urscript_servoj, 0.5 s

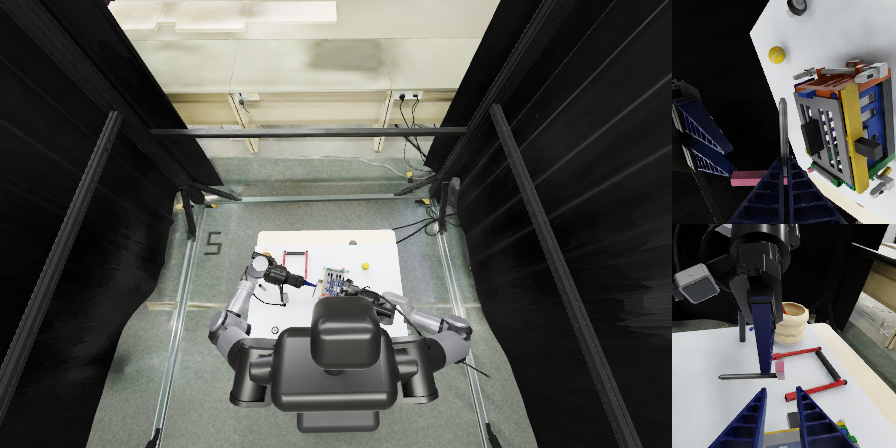R joints -21 -54 62 -111 1 -5 -66, 292 24 222, 37 89 -25, 93 -34 16, 25. L joints -27 39 -25 -72 106 81 -67, 299 86 186, -23 -83 -50, 31 42 -85, 5. Camera 40 -1 1440, 42 -1 -91, -2 -100 1
servoj([-0.3723, -0.9350, 1.0887, -1.9342, 0.0120, -0.0915, -1.1584]) # right
rq_move(193) # right
servoj([-0.4732, 0.6891, -0.4278, -1.2610, 1.8567, 1.4107, -1.1748]) # left
rq_move(242) # left

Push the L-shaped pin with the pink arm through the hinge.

servoj([-0.3895, -0.8932, 1.0983, -1.9207, 0.0107, -0.0559, -1.1549]) # right
rq_move(255) # left
